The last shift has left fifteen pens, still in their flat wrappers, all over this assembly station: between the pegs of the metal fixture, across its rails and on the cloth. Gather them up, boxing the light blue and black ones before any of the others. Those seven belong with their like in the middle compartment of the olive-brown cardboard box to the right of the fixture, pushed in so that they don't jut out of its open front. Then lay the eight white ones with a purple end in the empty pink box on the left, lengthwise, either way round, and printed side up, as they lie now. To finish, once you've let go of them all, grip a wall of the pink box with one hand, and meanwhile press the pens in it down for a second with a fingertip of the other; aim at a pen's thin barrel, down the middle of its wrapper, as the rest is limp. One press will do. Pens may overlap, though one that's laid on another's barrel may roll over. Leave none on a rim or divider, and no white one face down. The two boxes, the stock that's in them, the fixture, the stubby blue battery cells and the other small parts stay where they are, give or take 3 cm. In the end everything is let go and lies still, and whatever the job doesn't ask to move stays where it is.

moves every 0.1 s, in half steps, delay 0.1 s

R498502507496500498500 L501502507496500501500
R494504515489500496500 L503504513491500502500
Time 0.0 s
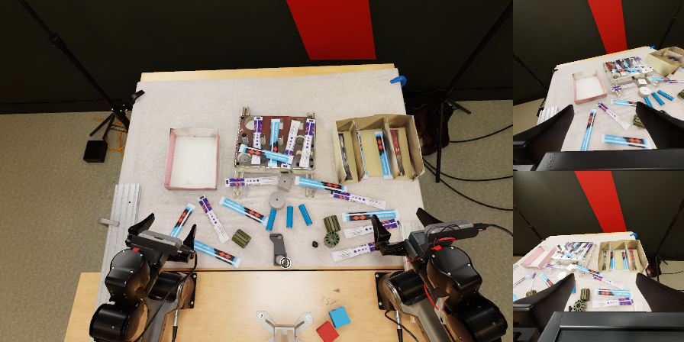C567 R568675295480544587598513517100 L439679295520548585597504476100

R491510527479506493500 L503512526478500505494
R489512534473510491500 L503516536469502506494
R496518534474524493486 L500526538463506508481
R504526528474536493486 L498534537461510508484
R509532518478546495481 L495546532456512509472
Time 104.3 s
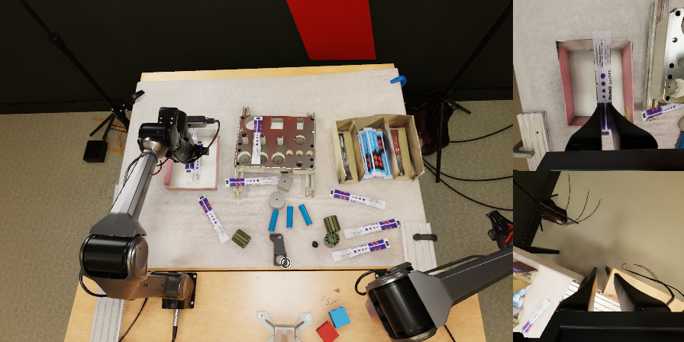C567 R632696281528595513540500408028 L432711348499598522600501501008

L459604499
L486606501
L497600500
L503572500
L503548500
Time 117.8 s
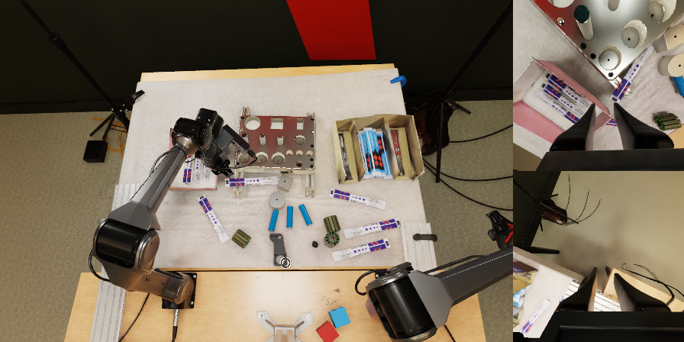C567 R632696281528595513540500408028 L461711341507600505562499422029

L540494483493554508500
L540494483495554507500
L539496482496556508500
L536498484497554510500
L534502486497554510500
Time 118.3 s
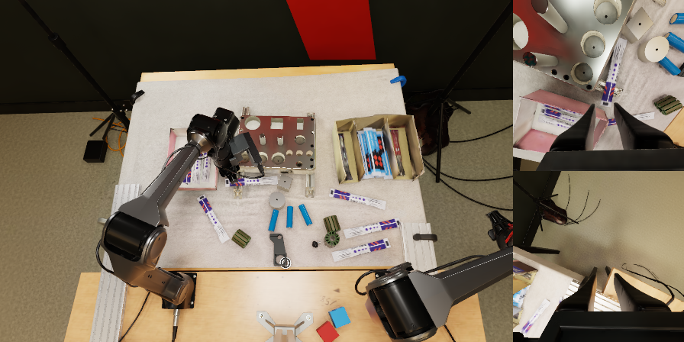C567 R632696281528595513540500408028 L469711338505600500534498406029

L526504487497544510500
L520506490499534508500
L509502493499520506500
L505500496501510504500
L502498499500506503500
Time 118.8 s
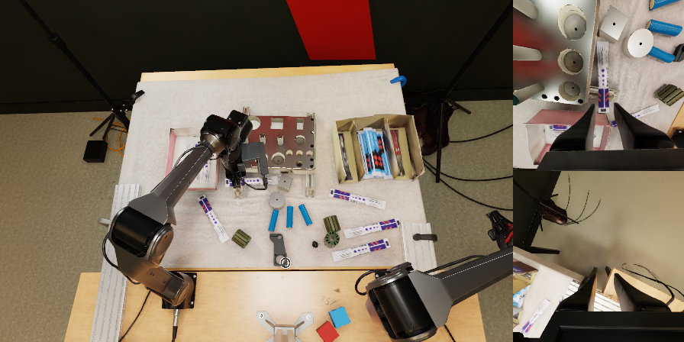C567 R632696281528595513540500408028 L473712337502600498515498401029

hold
hold
L500496500
hold
hold
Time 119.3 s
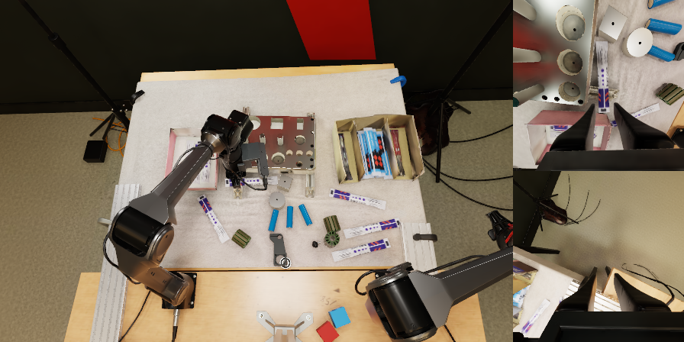C567 R632696281528595513540500408028 L473712337501600498513497401029

hold
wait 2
L502514499
L502530499
L500558497
L500580497
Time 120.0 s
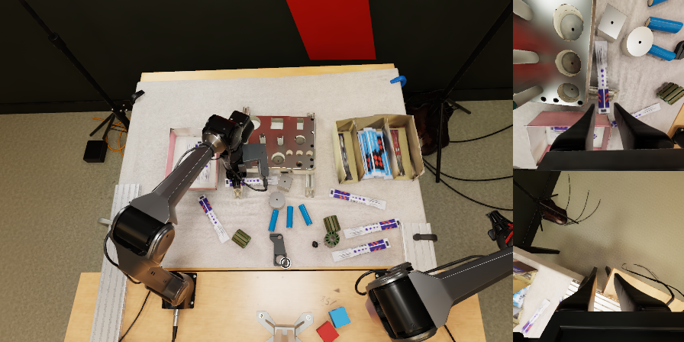C567 R632696281528595513540500408028 L473716336500600497512497401029

L502578499
L503568500
L501544502
L501530502
L501516502502500499471
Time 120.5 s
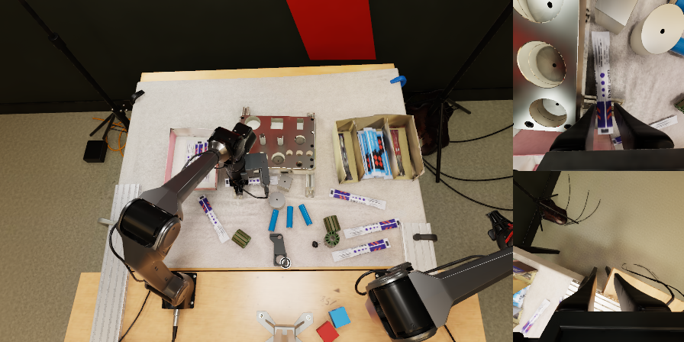C567 R632696281528595513540500408028 L473727336500600497512497401022

L500510500502500499471
L499508498500500500485
L499506498500500500492
L499506498500500500492
L499506498500500500493
L499500498
L499492498
L499466498
L499440498
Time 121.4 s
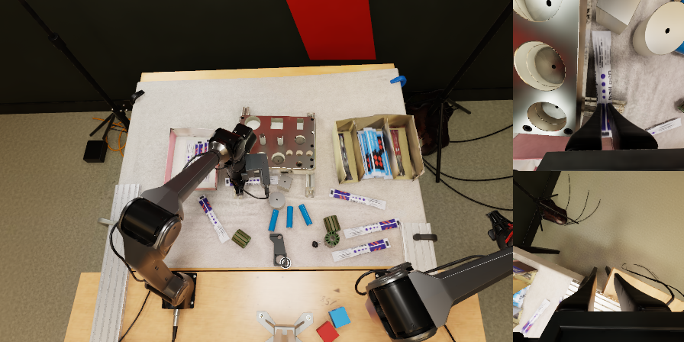C567 R632696281528595513540500408028 L473727336501600497512497401009

L500406500
L501384502
L500396500
L499418498
L498450497
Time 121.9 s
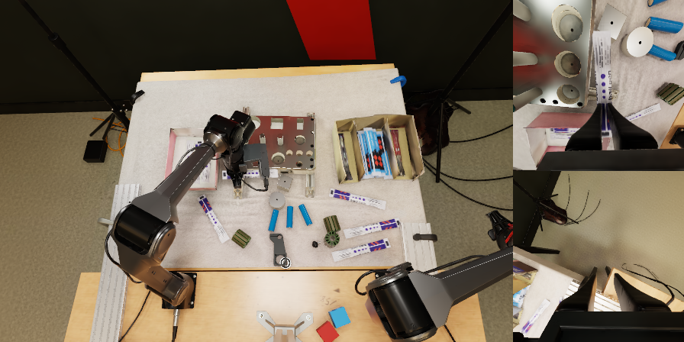C567 R632696281528595513540500408028 L473710337500600497512497401009

L499470498
L499480498
L500484500
L501484502
L501484502
L501486502
